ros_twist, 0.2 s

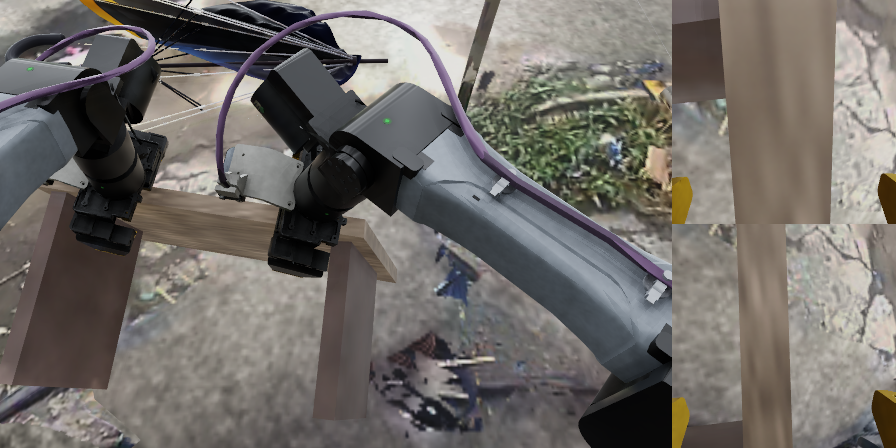R 339 57 220, 33 37 -87, 94 -18 28, 92. L 383 274 181, 26 21 -94, 96 -19 22, 92. Camera 3 -1 704, 55 2 -83, 1 -100 -2

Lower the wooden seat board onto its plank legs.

right_twist: {linear: {x: 0.008, y: 0.009, z: -0.025}, angular: {x: -0.01, y: -0.01, z: 0.00}}
right_gripper: {position: 0.093}
left_twist: {linear: {x: 0.009, y: 0.005, z: -0.029}, angular: {x: -0.03, y: 0.01, z: -0.01}}
left_gripper: {position: 0.093}
